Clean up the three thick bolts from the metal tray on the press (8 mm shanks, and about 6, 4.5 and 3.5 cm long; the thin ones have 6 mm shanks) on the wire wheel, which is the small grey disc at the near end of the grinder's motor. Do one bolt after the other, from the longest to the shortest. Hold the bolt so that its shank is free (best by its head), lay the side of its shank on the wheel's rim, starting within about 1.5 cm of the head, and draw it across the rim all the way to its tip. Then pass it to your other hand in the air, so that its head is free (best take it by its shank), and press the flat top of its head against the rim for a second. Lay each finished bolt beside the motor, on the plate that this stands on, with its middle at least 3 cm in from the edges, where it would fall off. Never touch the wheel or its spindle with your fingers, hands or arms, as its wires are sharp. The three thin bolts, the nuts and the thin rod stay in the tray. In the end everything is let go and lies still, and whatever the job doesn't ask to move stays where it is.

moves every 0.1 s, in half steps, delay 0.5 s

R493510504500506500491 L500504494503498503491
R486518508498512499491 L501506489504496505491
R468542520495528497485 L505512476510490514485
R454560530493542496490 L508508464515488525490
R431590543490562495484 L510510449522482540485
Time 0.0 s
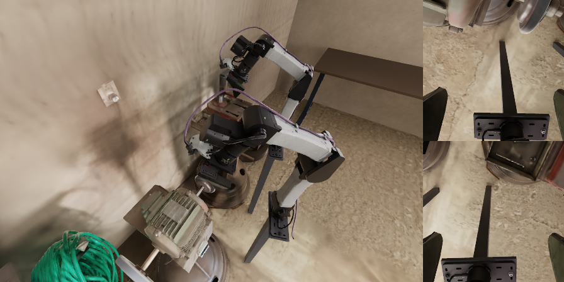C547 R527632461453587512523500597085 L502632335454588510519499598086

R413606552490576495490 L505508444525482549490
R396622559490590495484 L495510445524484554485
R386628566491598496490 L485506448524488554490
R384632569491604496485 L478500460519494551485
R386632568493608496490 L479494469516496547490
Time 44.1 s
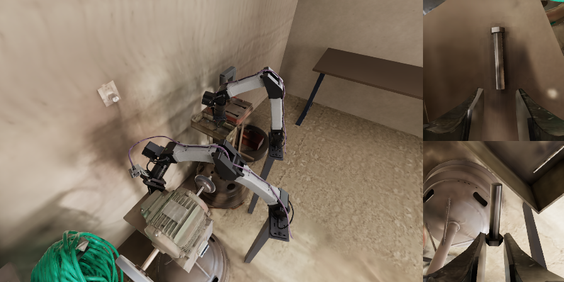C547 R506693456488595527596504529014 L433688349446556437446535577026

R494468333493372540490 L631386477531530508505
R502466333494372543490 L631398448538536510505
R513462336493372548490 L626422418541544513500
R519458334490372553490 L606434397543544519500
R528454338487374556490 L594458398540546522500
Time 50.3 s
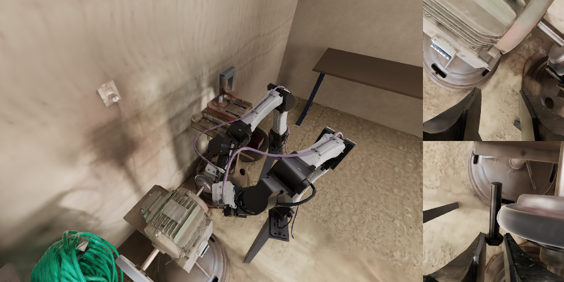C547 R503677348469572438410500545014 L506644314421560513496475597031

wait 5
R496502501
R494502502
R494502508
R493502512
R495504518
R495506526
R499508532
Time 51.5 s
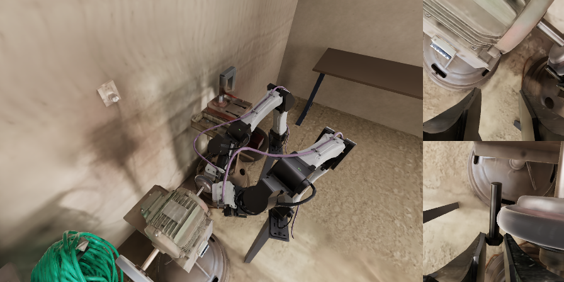C547 R503677348470572438410501544014 L506644314421560513496475597031

R502512535503504503490
R503512539503506503490
R502500535502506508490
R500486529499504511490
R501478527498504513490
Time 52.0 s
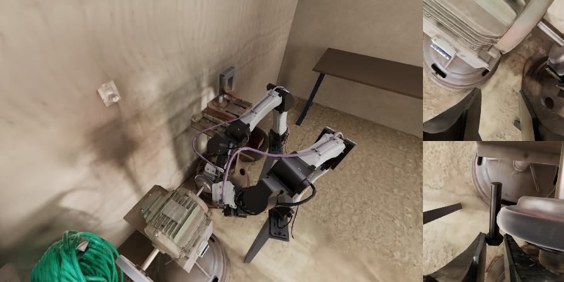C547 R503677348472572436410503543014 L506644314421560513496475597031

R503474524496504514490
R503476524496504514490
R501478525496502514490
R502480522496502514490
R514476521496500514490
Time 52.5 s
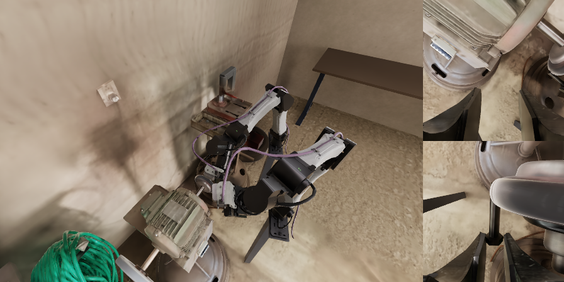C547 R505683353475575439410505544014 L506644314421561512496475597031

R527470521496498514490
R537462512491480527490
R545456504488462539490
R542458486485442550490 L510506514499510496500
R535460469483428557490 L522514525498518492500
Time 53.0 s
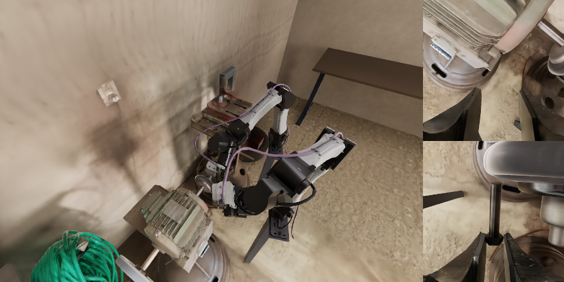C547 R506684357473575439411504545014 L506644314421561512496475597031

R528462459481422564490 L544528552498540484500
R532464458481418566490 L564542577498558478500
R535460457480414566490 L581550600498574471500
R537454454478412569490 L589554614499582469500
R538454458477416565490 L588558616502582470500
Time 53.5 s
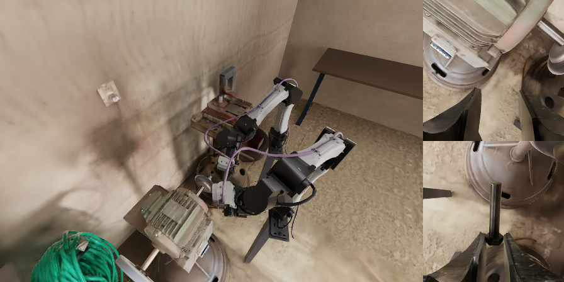C547 R513681360475569432404491526014 L506644314422562513497476597031

R539460462480420562490 L586562611504576470500
R539470470482432553490 L567566597507560473500
R538478474486440544490 L552568581506544477500
R534484480490454530490 L533554555504526484500
R531492485493464521490 L521542536502512491500
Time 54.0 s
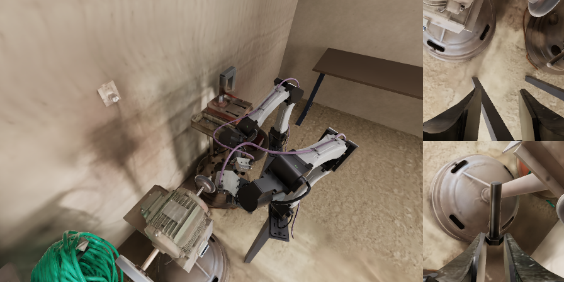C547 R517679353492557418411460481014 L518652328443574534529479593031

R526496488495476512490 L509524518
R523496491495484506490 L505516509
R519498494498490501490 L506512507
R518498497498492499490 L509512508
R518500497499494498490 L510514507
